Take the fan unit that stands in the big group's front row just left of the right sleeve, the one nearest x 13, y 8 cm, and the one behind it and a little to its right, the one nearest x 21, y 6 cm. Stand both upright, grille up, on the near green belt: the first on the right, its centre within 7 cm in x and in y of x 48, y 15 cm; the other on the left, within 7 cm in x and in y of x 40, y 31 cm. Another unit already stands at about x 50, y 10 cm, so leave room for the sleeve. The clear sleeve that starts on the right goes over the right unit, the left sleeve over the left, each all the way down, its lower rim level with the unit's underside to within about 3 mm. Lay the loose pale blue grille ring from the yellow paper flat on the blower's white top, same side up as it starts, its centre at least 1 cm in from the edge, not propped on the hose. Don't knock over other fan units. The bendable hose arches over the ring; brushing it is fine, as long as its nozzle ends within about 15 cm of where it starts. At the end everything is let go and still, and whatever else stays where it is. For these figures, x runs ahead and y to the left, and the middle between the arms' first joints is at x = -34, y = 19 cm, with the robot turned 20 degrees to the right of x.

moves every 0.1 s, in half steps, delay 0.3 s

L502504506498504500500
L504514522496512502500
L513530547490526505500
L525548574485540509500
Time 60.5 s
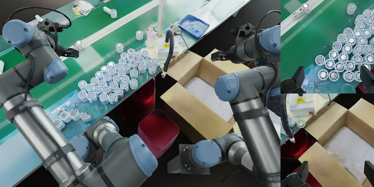C562 R597647375500587549600502496087 L416646380500586550600502496088

L543572597479552511500
L566596615477562512500
L595620625477570516500
L624642625477576518500
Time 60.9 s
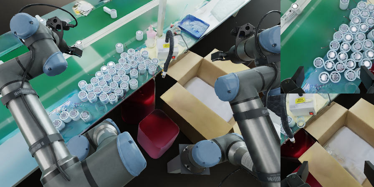C562 R597647375500587549600502496087 L418651388504589545598504482088

L652662615477578518500
L674676598477578520500
L687684573479576521500
L689682545481574521500
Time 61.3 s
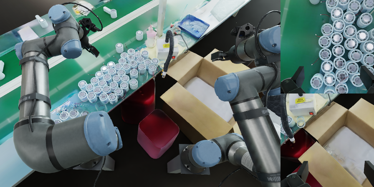C562 R597647375500587549600502496087 L437676412511596525577507437088

L677670520483566517500
L654648503487556515500
L617616494491542511500
L573572493495526508500
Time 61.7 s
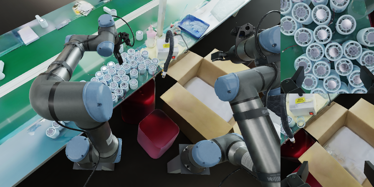C562 R597647375500587549600502496087 L471710424506600506539504408088

L532530496498512504500
L508506501
hold
hold
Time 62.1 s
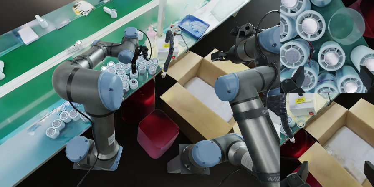C562 R597647375500587549600502496087 L490729423501600500515500401088

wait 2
L502510500500500500482
L502522500500500500482
L502532498500500500484
L500534496
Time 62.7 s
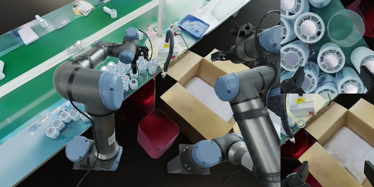C562 R597647375500587549600502496087 L491730423500600500514500401087

L500534496
L500534498
L500534498
L500524498
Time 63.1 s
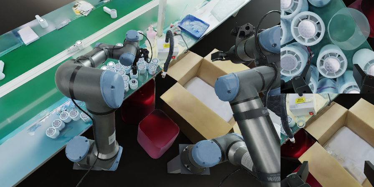C562 R597647375500587549600502496087 L491735423500600500514500401070

L500522498
L500522498
L500526498
L500522498
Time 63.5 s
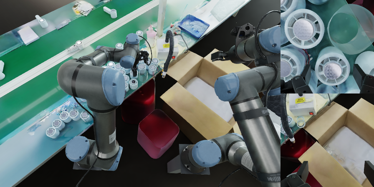C562 R597647375500587549600502496087 L491740423500600500514500401070

L500512498
L500506498
L500502498500500500460
L500502498500500500460
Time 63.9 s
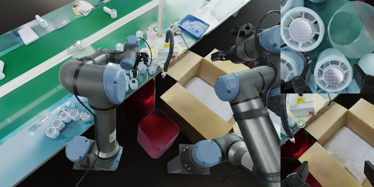C562 R597647375500587549600502496087 L491743423500600500514500401070

L500502498500500500460
L500500498500500500460
L500500498500500500460
L500500498500500500460
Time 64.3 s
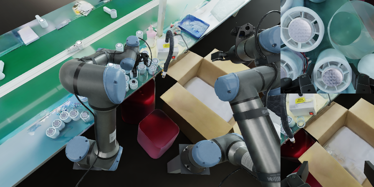C562 R597647375500587549600502496087 L491744423500600500514500401056

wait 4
L500488498
L500476498
L500466502
L502466506
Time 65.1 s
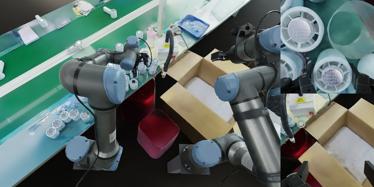C562 R597647375500587549600502496087 L491744423500600500514500401056

L502466506
L502466504
L502464504
L500464504
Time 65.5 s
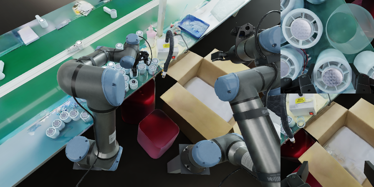C562 R597647375500587549600502496087 L491739423500600499514499401056

L500462504
L500462504
L500468506
L500468506
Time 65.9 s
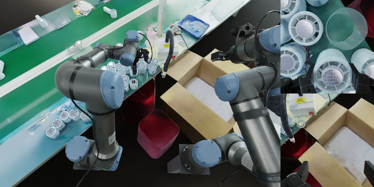C562 R597647375500587549600502496087 L491734422500600499514499401056

L500466504
L500462504
L500466504
L500478506
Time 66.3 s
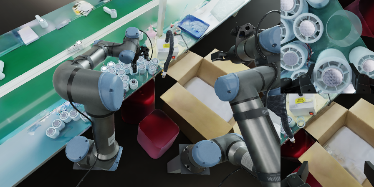C562 R597647375500587549600502496087 L491728422500600499514499401056

L500490504
L500496504
L500496504
L500496504
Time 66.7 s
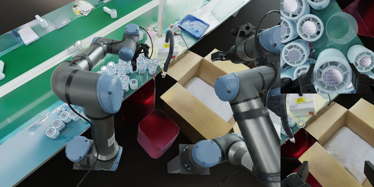C562 R597647375500587549600502496087 L491723422500600499514500401056

L500496504
L500496504
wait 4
L471502518
L395504561500496500490
L292508606500492500490
L207512620498488500490
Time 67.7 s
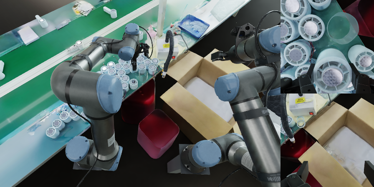C562 R597647375500587549600502496087 L490723423500600500514500401056

L292512574498492500490
L290512551498492500490
L295512534500494500490
L283512531500494500490
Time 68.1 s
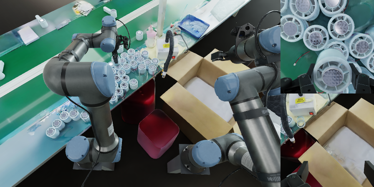C562 R597647375500587549600502496087 L453723440500600500519500402056

L403508509
L478504502
hold
L502504498
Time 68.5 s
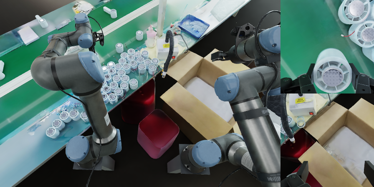C562 R597647375500587549600502496087 L418725447500600500522500403056

L502504498
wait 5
L500514500
L500524500
L500532502
L500524502
L500526500
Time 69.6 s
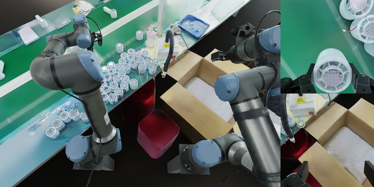C562 R597647375500587549600502496087 L417726447500600500522500403056

L500526500
L500532500
L500532502
L500532500
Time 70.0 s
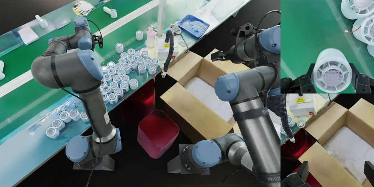C562 R597647375500587549600502496087 L417731447500600500522500403056

L500532500
L500532500
L500524502
L500516502
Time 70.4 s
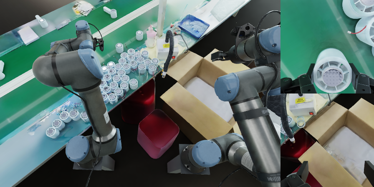C562 R597647375500587549600502496087 L417737447500600500522500403056

L500510502
L498512500
L498508500
hold
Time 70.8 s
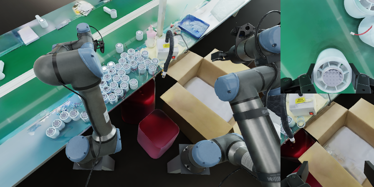C562 R597647375500587549600502496087 L417742447500600500522500403056

L498500502500500500514
L498498502500500500514
L500498502500500500514
L500498502500500500508
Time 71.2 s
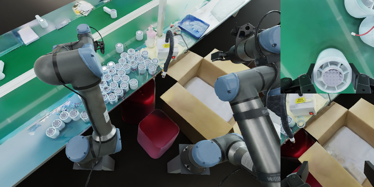C562 R597647375500587549600502496087 L417743447500600500522500403056

hold
hold
hold
hold
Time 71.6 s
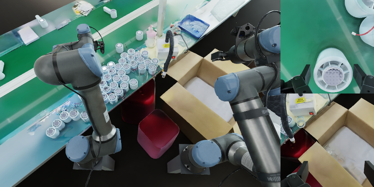C562 R597647375500587549600502496087 L417743447500600500522500403070

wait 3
L500488500
L500476500
L500470500
L500468500
L500468500
L500464500
L500464500
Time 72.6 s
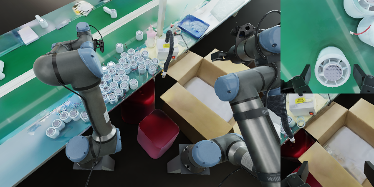C562 R597647375500587549600502496087 L417740447500600499522499403070

L500472500
L500472502
L500470502
L500470502
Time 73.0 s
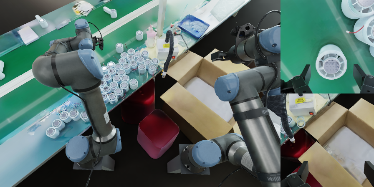C562 R597647375500587549600502496087 L417735447500600499522499403070

L500482500
L500492500
L500496500
hold
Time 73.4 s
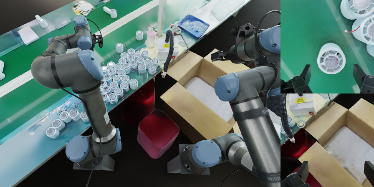C562 R597647375500587549600502496087 L417730447500600499522499403070

hold
hold
hold
hold
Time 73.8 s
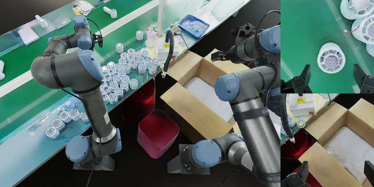C562 R597647375500587549600502496087 L417729447500600500522500403070

L525500494
L590500474
L675502440500504500500
L740504401500508500500
L764506364500510500500
L756508338500508500500
L721508329500508500500
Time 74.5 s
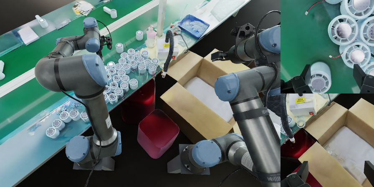C562 R597647375500587549600502496087 L437729440500600500521500402070

L665510347500506500500
L600508395
L542504451
L511502487
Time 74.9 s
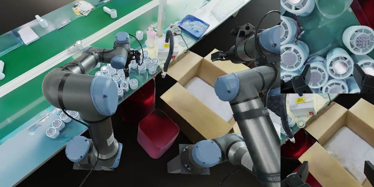C562 R597647375500587549600502496087 L482730412500600500515500401070

hold
hold
hold
L500514500
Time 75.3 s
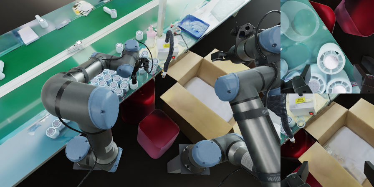C562 R597647375500587549600502496087 L491731402500600500515500401070

L500526500
L500536500
L500534498
L500524498
L500522498
L500526500
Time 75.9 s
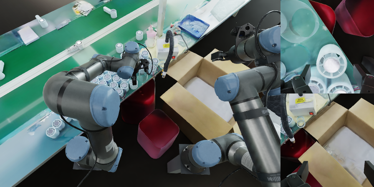C562 R597647375500587549600502496087 L491735402500600500515500401070

L500534500
L500528500
L498524498
L498520498
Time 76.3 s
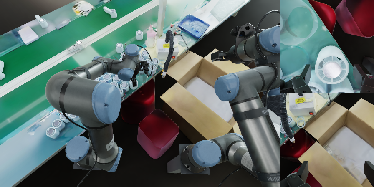C562 R597647375500587549600502496087 L491739402500600500515500401070

L500514498
L500508500
L500502500500502500460
L500502500500502500460
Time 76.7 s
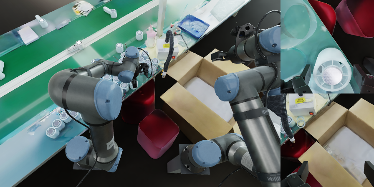C562 R597647375500587549600502496087 L491743402500600500515500401070

L500502500500500500460
L500502498500500500460
L500502498500500500460
L498502498500500500460
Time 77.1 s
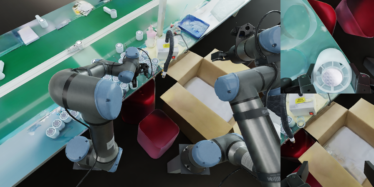C562 R597647375500587549600502496087 L491744402500600500514500401057

hold
hold
hold
hold
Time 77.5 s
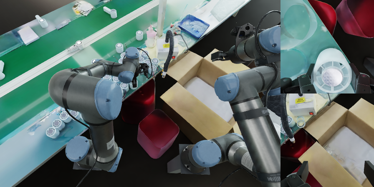C562 R597647375500587549600502496087 L491744402500600501514500401057

L500490498
L500478498
L500466500
L500466504
L500466504
L500466502
L500464502
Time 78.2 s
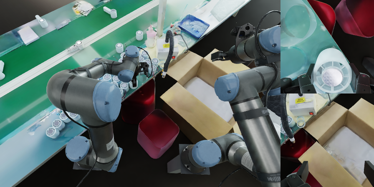C562 R597647375500587549600502496087 L491740402500600500515500401057

L500464502
L500464504
L500464502
L500470502
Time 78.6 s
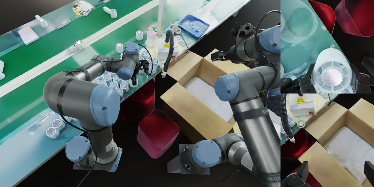C562 R597647375500587549600502496087 L491734402500600500515500401057

L500468502
L500468502
L500462502
L500468502
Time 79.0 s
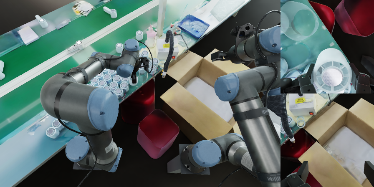C562 R597647375500587549600502496087 L491729402500600500515500401057

L500478504
L500492502
L500496502
hold
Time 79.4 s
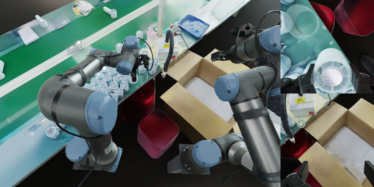C562 R597647375500587549600502496087 L491724402500600500515500401057

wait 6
L495498520500498500490
L477494567500488500490
L449492633498476500490
L413494686498462500490
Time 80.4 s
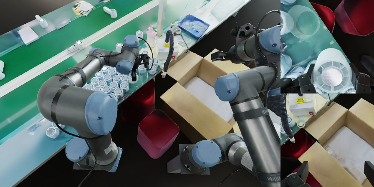C562 R597647375500587549600502496087 L491723402500600500515500401057

L380500718498456500490
L352510722500452500490
L337518707500454500490
L337526675500458500490
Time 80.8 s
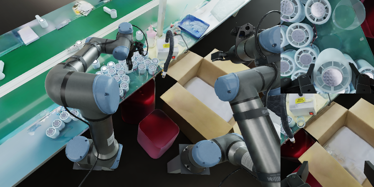C562 R597647375500587549600502496087 L480721428500600500531500405057

L358526632498466500490
L404522579498478500490
L458512533500490500490
L492506505
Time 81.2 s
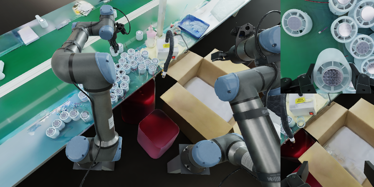C562 R597647375500587549600502496087 L451723464500600500556500417057

L500504500
hold
hold
L500514498
